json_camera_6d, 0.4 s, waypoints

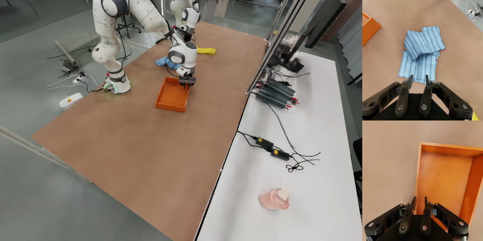R 40 -259 1150, -6 55 83, -100 -7 -3, 29. L 13 -688 1426, -32 63 71, -42 -76 49, 40. Camera 877, 5 -58 -81
{"right": {"position": [0.040, -0.259, 1.150], "rotation": [-0.039, 0.832, -0.553, -0.997, -0.067, -0.030], "gripper": 0.029}, "left": {"position": [0.013, -0.688, 1.426], "rotation": [-0.849, 0.138, -0.509, -0.419, -0.762, 0.493], "gripper": 0.040}}

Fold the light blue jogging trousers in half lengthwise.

{"right": {"position": [-0.042, -0.336, 1.174], "rotation": [0.570, 0.763, -0.305, -0.815, 0.480, -0.324], "gripper": 0.030}, "left": {"position": [0.014, -0.665, 1.426], "rotation": [-0.853, 0.063, -0.518, -0.372, -0.769, 0.519], "gripper": 0.040}}
